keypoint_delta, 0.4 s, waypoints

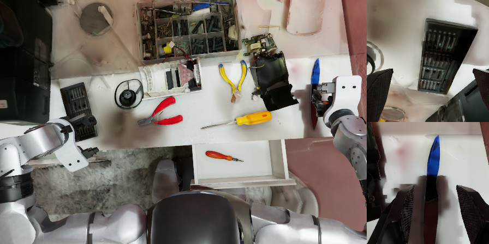R 317 634 142, 8 71 70, 99 -10 -1, 41. L -298 623 54, -5 97 24, -92 5 -39, 81. Camera 703, -5 99 11, 100 5 0

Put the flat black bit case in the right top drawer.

R500500500504500500495501500 L491499488481490525498501505
